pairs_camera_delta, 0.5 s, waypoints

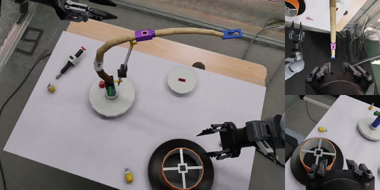R 167 141 851, -63 25 74, -11 -97 23, 50. L -66 -181 637, 85 11 51, -11 -92 38, 32. Camera 983, 0 -39 -92

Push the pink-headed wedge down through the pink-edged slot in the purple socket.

R: position x=+62 y=-4 z=+51 rotation rx=+8.3 ry=+8.7 rz=-36.0 grip=-1 | L: position x=-61 y=+4 z=-1 rotation rx=+2.5 ry=+28.8 rz=-12.6 grip=+1
